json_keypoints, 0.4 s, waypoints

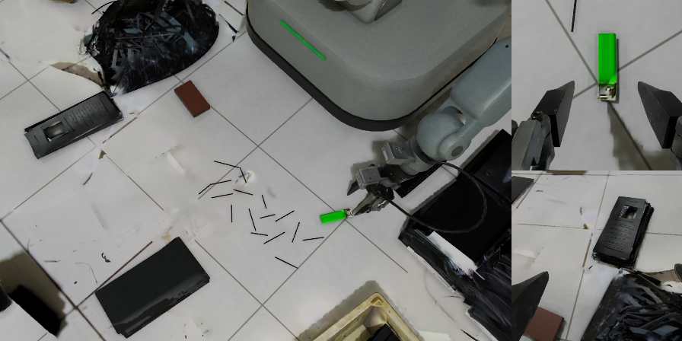R 299 -330 233, 78 23 -58, 27 -96 -2, 101. L 200 358 78, 40 -22 -89, -48 -88 0, 54. Camera 787 575 1288, -34 -32 -88, -73 68 4
{"right": {"points": [205.1, -356.9, 303.1, 282.6, -271.0, 234.6, 314.8, -388.1, 231.9]}, "left": {"points": [151.9, 383.9, 184.6, 182.6, 325.3, 77.9, 217.6, 390.0, 77.8]}}

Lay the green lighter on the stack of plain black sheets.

{"left": {"points": [162.9, 376.2, 157.9, 193.0, 318.5, 50.8, 227.7, 381.7, 50.8]}}
